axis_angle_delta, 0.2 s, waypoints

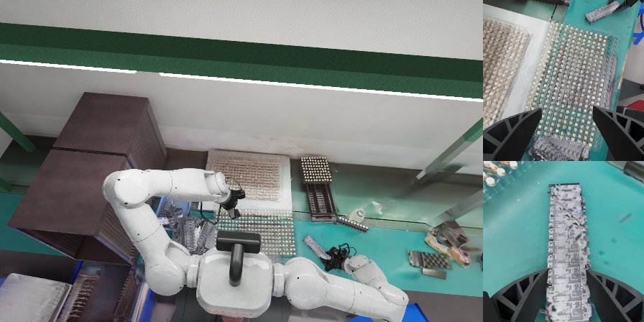R 227 -447 17, 40 39 -83, 70 -71 0, 40. L 315 22 323, 8 -36 -93, -95 -31 3, 66. Camera -166 -7 1457, 54 2 -84, 9 -100 3

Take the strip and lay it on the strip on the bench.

right position: 0.0 -0.1 -0.3; rotation: -0.71 -0.06 -0.70 0.1; gripper: 2.7
left position: 0.0 0.0 0.0; rotation: 0.97 -0.03 0.23 0.1; gripper: 6.6
